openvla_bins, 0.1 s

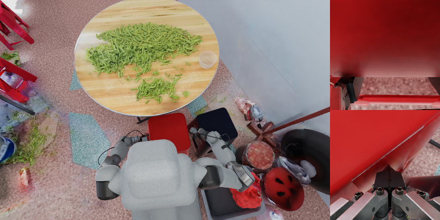R 200 183 1547, -47 -6 88, 51 -84 21, 0. L -114 269 1649, 68 5 73, 24 93 -29, 70. Camera 1935, -1 -36 -93

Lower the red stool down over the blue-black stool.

133 128 123 129 125 131 0 132 126 120 128 132 130 177
